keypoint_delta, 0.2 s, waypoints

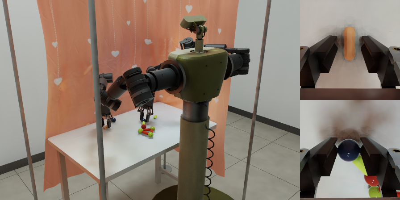R -38 831 1890, -13 99 -11, 83 5 -55, 33. L -292 839 1813, 7 98 17, 92 0 -39, 36. Camera 863, 0 34 94, 100 0 0

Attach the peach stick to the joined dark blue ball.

R498498498507501495494500504 L500500500
